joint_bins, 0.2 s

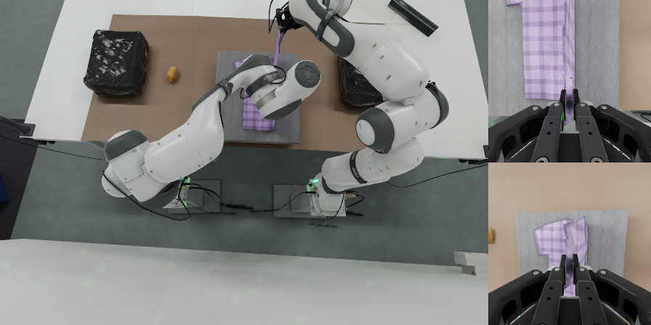R joints 3 -4 20 -102 13 113 22, 536 -110 337, 16 26 -95, 1 -96 -27, 11. L joints 18 -31 -79 -106 -13 106 -54, 240 -105 277, 29 7 -96, 0 -100 -7, 11. Camera -221 8 1101, 25 1 -97, 5 -100 0

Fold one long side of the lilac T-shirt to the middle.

127 124 128 114 125 136 127 0 139 126 111 129 125 134 123 0
